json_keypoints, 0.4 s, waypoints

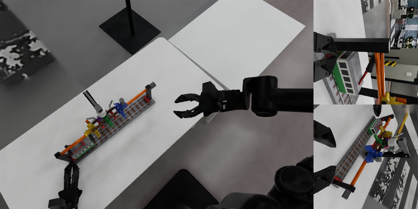R 413 -276 269, 65 50 -57, 61 -79 0, 39. L 598 244 58, 82 -54 -20, -55 -84 0, 0. Camera 242 6 1053, 28 -27 -92, -69 -72 0
{"right": {"points": [335.2, -336.4, 337.7, 395.6, -252.9, 269.5, 431.3, -299.6, 269.4]}, "left": {"points": [500.2, 308.2, 82.2, 592.8, 235.2, 57.8, 603.8, 251.9, 57.8]}}

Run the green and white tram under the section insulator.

{"right": {"points": [335.2, -336.4, 337.7, 395.2, -252.4, 269.5, 431.7, -300.1, 269.4]}, "left": {"points": [506.5, 304.9, 79.3, 599.4, 231.7, 56.5, 610.4, 248.4, 56.4]}}
